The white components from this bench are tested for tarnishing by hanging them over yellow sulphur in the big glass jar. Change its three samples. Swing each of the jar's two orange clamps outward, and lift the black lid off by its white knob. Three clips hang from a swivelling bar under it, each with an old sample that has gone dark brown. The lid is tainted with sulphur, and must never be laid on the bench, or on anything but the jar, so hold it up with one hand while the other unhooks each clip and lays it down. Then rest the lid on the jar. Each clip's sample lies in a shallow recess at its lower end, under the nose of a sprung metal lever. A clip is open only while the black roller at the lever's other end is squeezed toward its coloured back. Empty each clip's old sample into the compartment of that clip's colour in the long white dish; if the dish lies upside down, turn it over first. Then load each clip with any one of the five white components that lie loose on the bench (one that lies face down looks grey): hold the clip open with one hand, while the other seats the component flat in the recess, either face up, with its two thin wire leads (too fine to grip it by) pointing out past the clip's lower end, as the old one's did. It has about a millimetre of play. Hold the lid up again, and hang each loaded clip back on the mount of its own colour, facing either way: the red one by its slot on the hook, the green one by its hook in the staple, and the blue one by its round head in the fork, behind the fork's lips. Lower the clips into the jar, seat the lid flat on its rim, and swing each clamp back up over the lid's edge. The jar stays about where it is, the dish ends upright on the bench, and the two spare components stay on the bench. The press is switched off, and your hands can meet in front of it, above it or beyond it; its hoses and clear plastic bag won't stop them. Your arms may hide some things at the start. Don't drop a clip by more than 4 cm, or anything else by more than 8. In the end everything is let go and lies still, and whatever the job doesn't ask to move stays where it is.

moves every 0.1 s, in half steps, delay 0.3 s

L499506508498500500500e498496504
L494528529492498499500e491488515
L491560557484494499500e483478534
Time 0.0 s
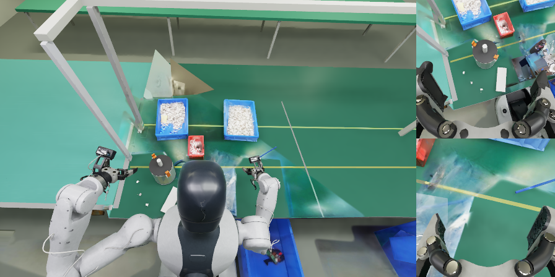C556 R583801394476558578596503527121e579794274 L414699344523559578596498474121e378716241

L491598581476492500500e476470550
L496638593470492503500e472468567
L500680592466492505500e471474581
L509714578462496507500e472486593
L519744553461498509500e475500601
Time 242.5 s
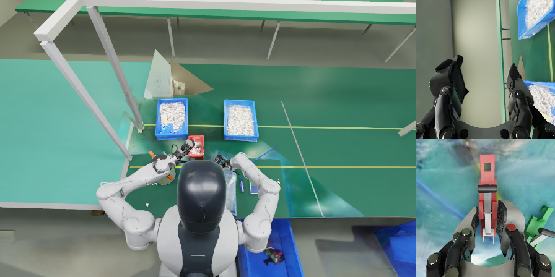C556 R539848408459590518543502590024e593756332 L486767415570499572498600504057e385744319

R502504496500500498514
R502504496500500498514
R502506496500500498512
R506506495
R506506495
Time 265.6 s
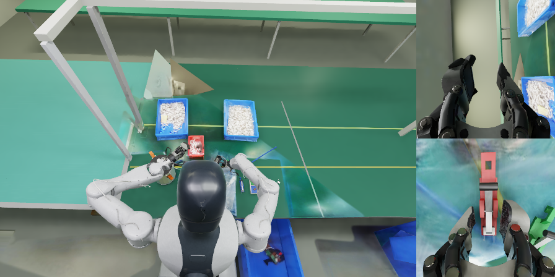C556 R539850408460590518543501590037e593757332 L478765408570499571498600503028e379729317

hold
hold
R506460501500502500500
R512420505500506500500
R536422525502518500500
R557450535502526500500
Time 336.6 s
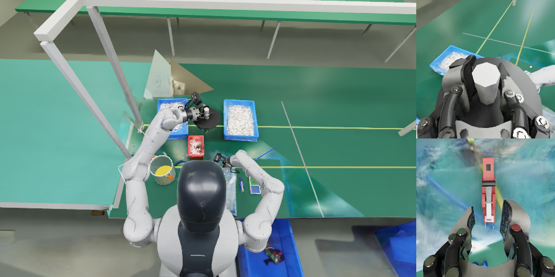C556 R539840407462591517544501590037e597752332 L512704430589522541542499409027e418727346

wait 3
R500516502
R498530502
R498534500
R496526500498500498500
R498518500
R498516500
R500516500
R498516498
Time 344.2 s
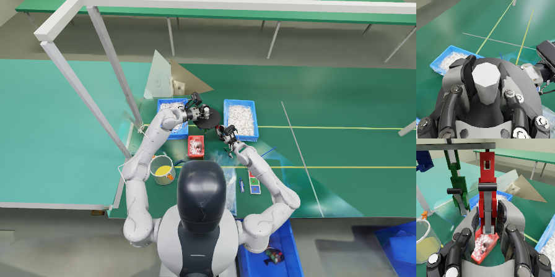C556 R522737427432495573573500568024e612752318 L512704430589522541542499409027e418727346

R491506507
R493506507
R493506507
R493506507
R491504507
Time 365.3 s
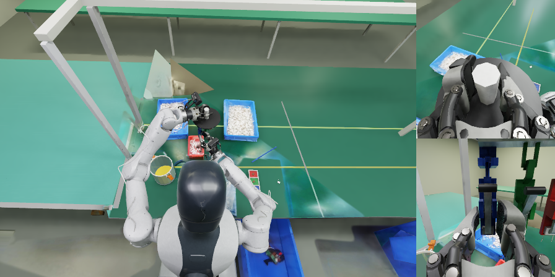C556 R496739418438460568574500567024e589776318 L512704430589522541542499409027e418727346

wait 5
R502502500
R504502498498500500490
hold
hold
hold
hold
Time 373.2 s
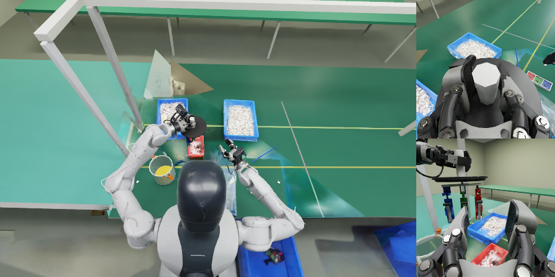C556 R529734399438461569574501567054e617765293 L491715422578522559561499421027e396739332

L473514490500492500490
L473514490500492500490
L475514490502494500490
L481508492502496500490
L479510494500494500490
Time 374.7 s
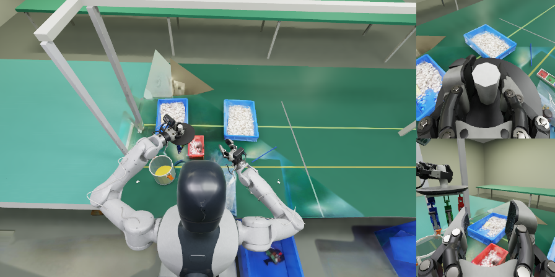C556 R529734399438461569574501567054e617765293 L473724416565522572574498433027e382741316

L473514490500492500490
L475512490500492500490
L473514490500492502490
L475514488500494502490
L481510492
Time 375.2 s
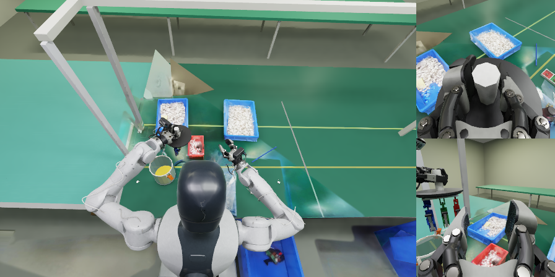C556 R529734399438461569574501567054e617765293 L467726414561522576578498438027e378740310

L481510494500494500490
L477510492500492500490
L475514488500492500490
L473514488500492500490
L473516490500494500490
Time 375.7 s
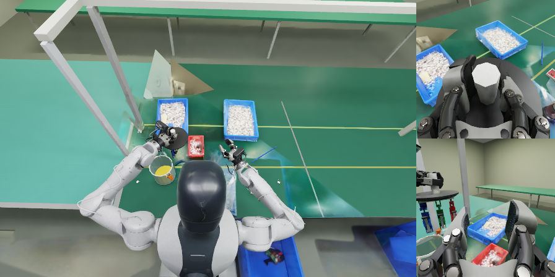C556 R529734399438461569574501567054e617765293 L462729412556522580582498443027e375739305

L475514490500494502490
L475514490500492502490
L481510492
L481512492500494500490
L477512490500492500490
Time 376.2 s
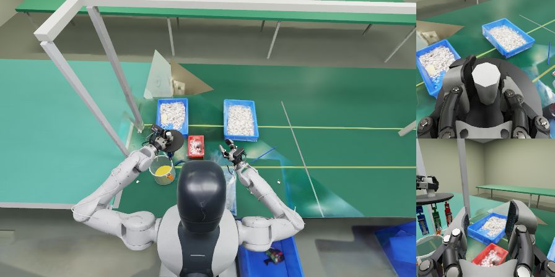C556 R529734399438461569574501567054e617765293 L455732410551522583585498448027e372736298

L475514488500494500490
L475514490500494502490
L473514490500492502490
L475514490500492500490
L475514490500492500490
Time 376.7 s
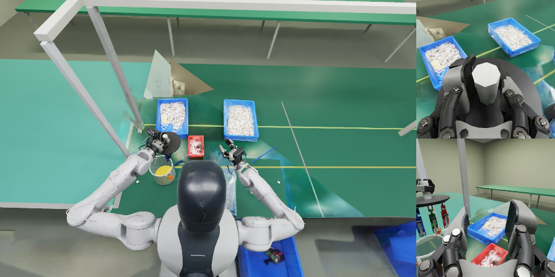C556 R529734399438461569574501567054e617765293 L450735408546522586588498453027e370731293

L481512492
L481512492498496502490
L477512490498494502490
L475514490500492502490
L475516490500492502490
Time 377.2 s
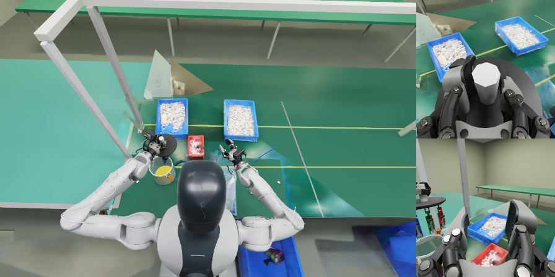C556 R529734399438461569574501567054e617765293 L444738406541522589591498458027e368726287

L475520488498494500490
L481516490500494500490
L481516492
L483516491498496502490
L479518492498494502490
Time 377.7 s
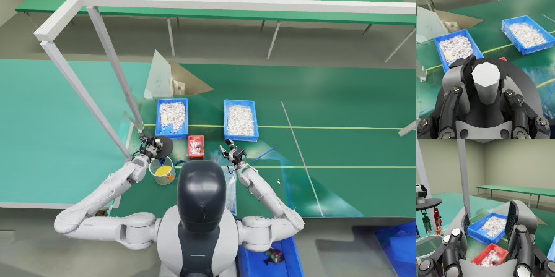C556 R529734399438461569574501567054e617765293 L438741404535522591593498464027e367719283

L483518491500494500490
L483522491
L485524493498496502490
L485524493
L490522495500496500490
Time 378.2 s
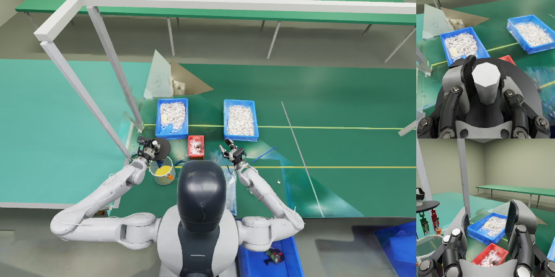C556 R529734399438461569574501567054e617765293 L433744402531521593595498469027e367715281

L490524495
L493526495
L494526497498498502490
L494528499
L496528498
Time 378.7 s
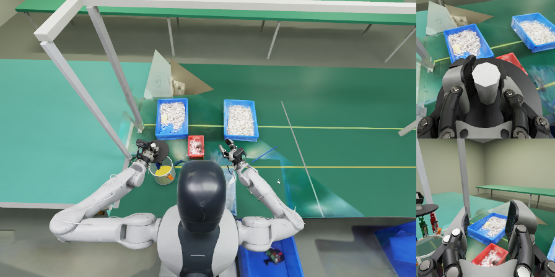C556 R529734399438461569574501567054e617765293 L430749401528522593596498471027e367714280

L496530498
L498530498
L500534498
L500534498
L498534500
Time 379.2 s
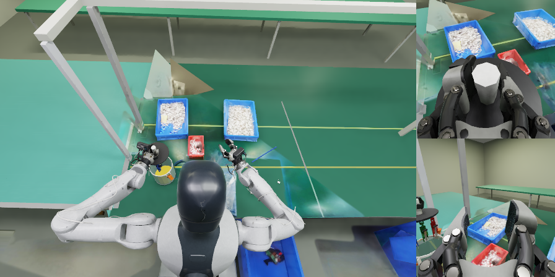C556 R529734399438461569574501567054e617765293 L429755401527522594596499472027e367716281

L498534500
L500534500
L500534498
L500524498
L500526498
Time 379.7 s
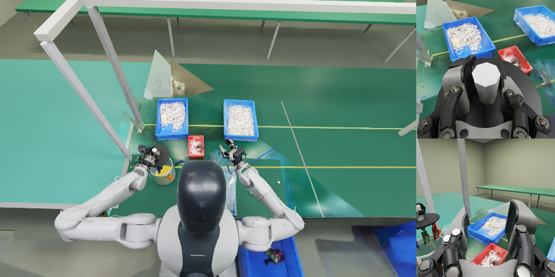C556 R529734399438461569574501567054e617765293 L429763401527522594596499472027e367720282

L500528500
L500534498
L500532498
L500532498
L500534500
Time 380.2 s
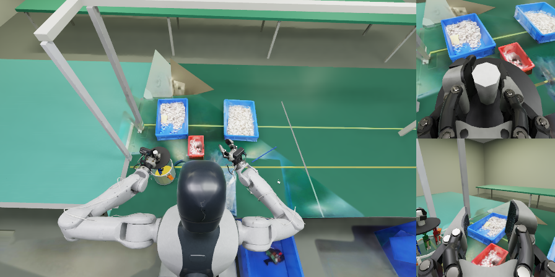C556 R529734399438461569574501567054e617765293 L429769401527522594596499472027e367724283

L500534500
L500526498
L502526498
L502528498
L502534498
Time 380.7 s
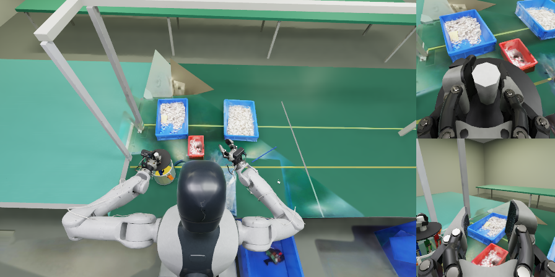C556 R529734399438461569574501567054e617765293 L429777401527523594596499473027e368729285

L500532498
L502532498
L502528498
L502526498
L502524498
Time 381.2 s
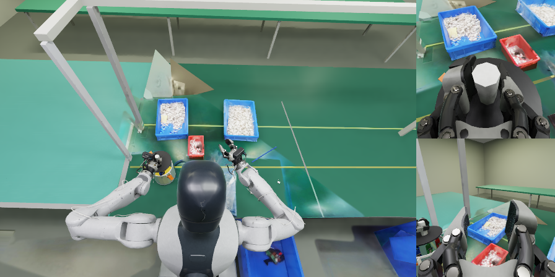C556 R529734399438461569574501567054e617765293 L429783401527522594596499473027e369733285

L502520498
L502518498
L502516498
L502516498
L502516498
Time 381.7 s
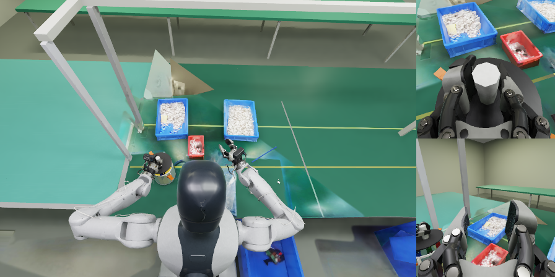C556 R529734399438461569574501567054e617765293 L429789401527523594596499473027e370737286

L502514498
L502514498
L502512498
L502512498
L502512498
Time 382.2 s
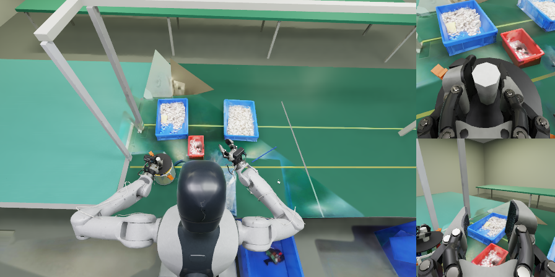C556 R529734399438461569574501567054e617765293 L429792400527523594596499473027e370739286

L502510498
L502510498
L502510498
L504512498
L502510498
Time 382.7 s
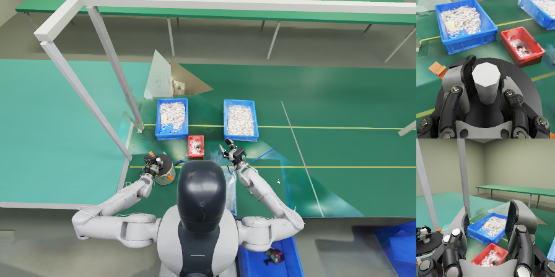C556 R529734399438461569574501567054e617765293 L429794400527523594596499473027e371740287

L502510498
L502512498
L502510498
L502510498
L502508496498500500540
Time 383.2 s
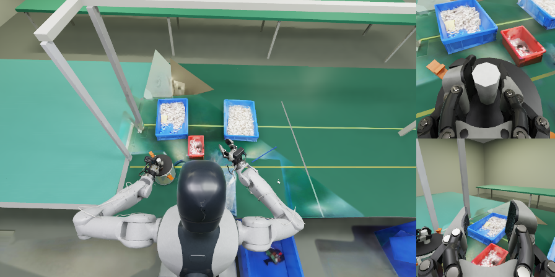C556 R529734399438461569574501567054e617765293 L429796401527522594596499473027e371741287

L500508496498500500540
L500508496498500500536
L500508498498500500516
L500508498
L502508496
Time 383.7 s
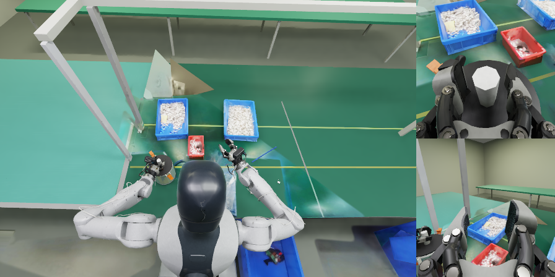C556 R529734399438461569574501567054e617765293 L429796401527522594596499473057e371742287

L502508496
L502508496
L502508496
L500508496
L500508496
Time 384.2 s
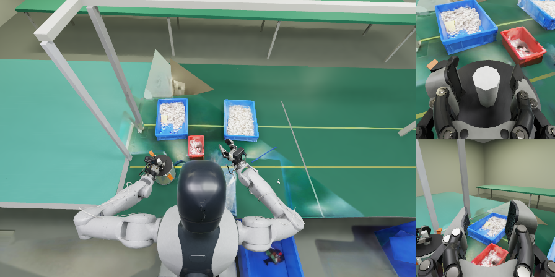C556 R529734399438461569574501567054e617765293 L429796401527522594596499473067e371742287

L502506496
L502506496
L500506498
L500506498
L502506496
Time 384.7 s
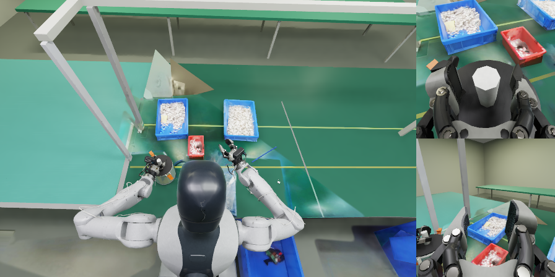C556 R529734399438461569574501567054e617765293 L429796401527522594596499473067e371742287

L502506496
L500506498
L500506496
L502506496
L502506496
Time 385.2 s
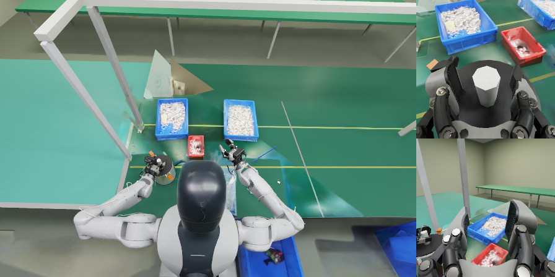C556 R529734399438461569574501567054e617765293 L429796401527522594596499473067e371742287

L500506498
L500506498
L502506496
L502506496
L500506498
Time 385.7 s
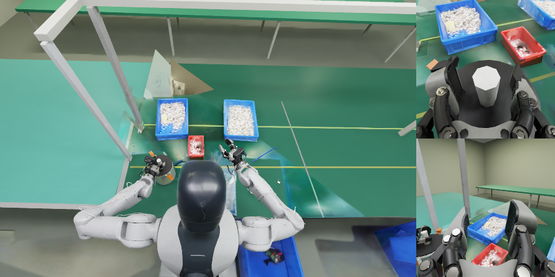C556 R529734399438461569574501567054e617765293 L429796401527522594596499473067e371742287

L500506498
L502506496
L502506496
L500506496
L500506498
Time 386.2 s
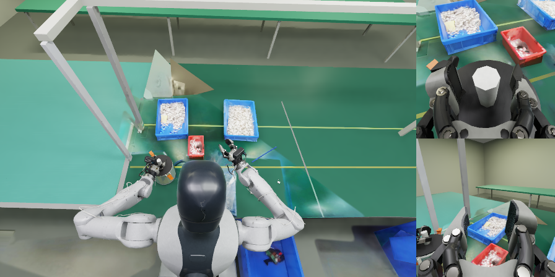C556 R529734399438461569574501567054e617765293 L429796401527522594596499473067e371742287

L502506498
L502506496
L500506496
L500506496
L502506498
L500506498
L500506496
L500506496
L500506496
L500506498
L500506498
L500506496
L500506496
L502506496
L500506498
L495484492e493482495
L488438481e483440485
L489404471e478406478
L497420470e484418481
L503464484e493460491
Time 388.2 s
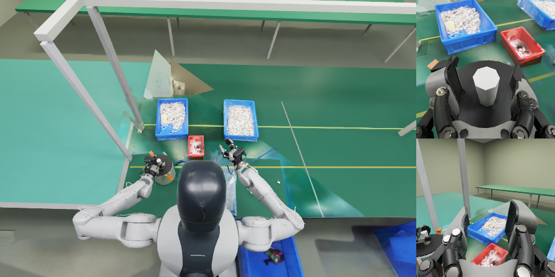C556 R529734399438461569574501567054e617765293 L429793400527522594596498473067e371740286

L501492494
hold
hold
L500504498
L500504498
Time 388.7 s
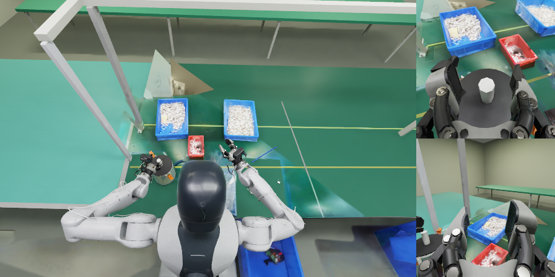C556 R529734399438461569574501567054e617765293 L428781396527522594596499473067e368727284

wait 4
L489502513498498498500e500504502
L468500547490492495500e503512510
L443488585483486491500e504520522
L435464608485486485500e507522534
L439446610486490481500e507518539
L456442590488494483500e507514538
L475452558493496489500e506508526
L490474527499498494500e503504512
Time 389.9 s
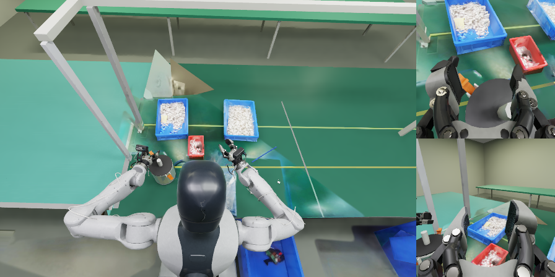C556 R529734399438461569574501567054e617765293 L418779412522533592597487481067e369730287

L499490508
hold
hold
hold
L498506504498500500500e500502504
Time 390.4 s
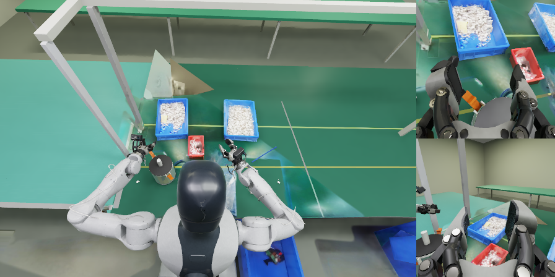C556 R529734399438461569574501567054e617765293 L413772421522536591597480484067e370732292

L493522511492502499500e503508512
L485542517484504497500e508514521
L480558524476504498500e513518533
L478570528470506501500e518522545
L480576528468510501500e523520554
L478576524466512503500e528516562
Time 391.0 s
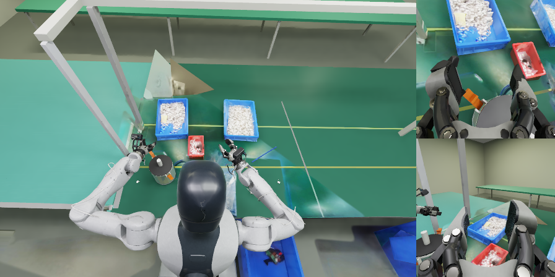C556 R529734399438461569574501567054e617765293 L411779423525543587596478484067e371734296

L478570520462514505500e532510567
L479558516462514507500e536502571
L477542510465514511500e538494571
L472528502467516513500e540488567
L468510501471514515500e539482561
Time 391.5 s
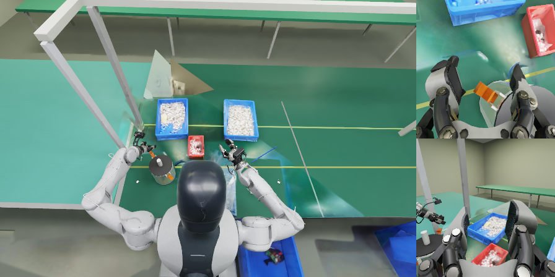C556 R529734399438461569574501567054e617765293 L407799428532569565595474480067e377737309

L466498499475512516500e537478555
L468490499479510514500e534478545
L474488498485506511500e527482534
L482490500493502507500e516490519
L492494501e507496507
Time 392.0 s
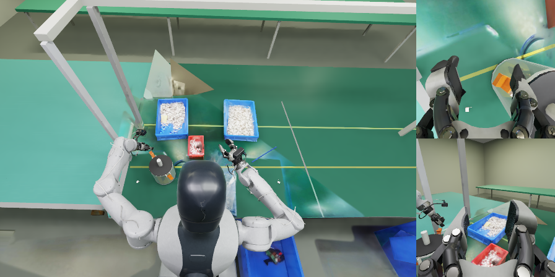C556 R529734399438461569574501567054e617765293 L400805427530587538594479474067e386734324

hold
hold
hold
hold
L500500500498502500460
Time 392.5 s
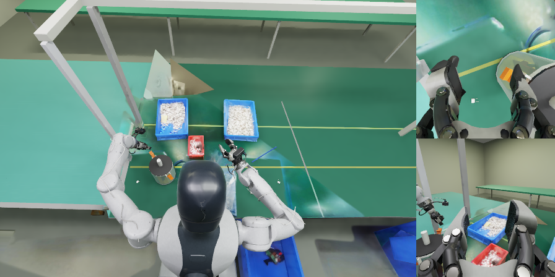C556 R529734399438461569574501567054e617765293 L397803427527590534595482473067e389732328

L500500500498502500460
L500498500500500500460
L500500500500498500465
L500500500500498500477
L500500500500500500492
hold
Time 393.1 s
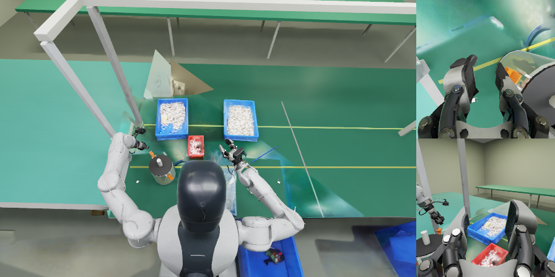C556 R529734399438461569574501567054e617765293 L398803427527591532594482473016e390732329

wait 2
L498512500
L500524500
L502532498
L502534496
L502532498
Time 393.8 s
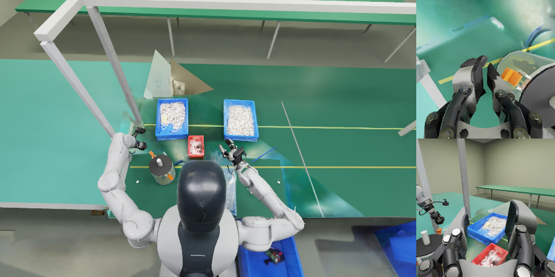C556 R529734399438461569574501567054e617765293 L397804427527590533594482473000e390733329

L502532498
L509520489
L516510480
L517504482
L513496483
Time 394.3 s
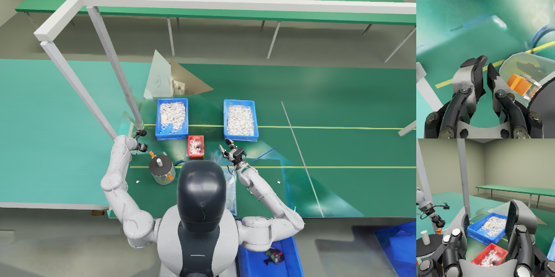C556 R529734399438461569574501567054e617765293 L398811427527591533595482473000e391735329

L513486483
L513482485
L517482482
L519480482
L521480482
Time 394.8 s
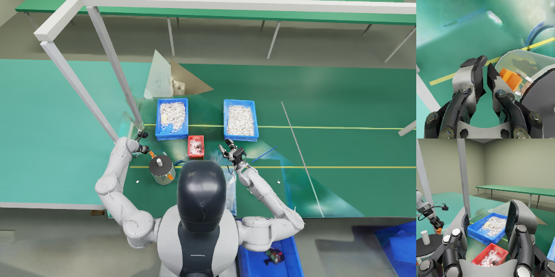C556 R529734399438461569574501567054e617765293 L401810423526591533595482473000e386734325

L523482482
L524484480
L526486480
L521490486
L515494491
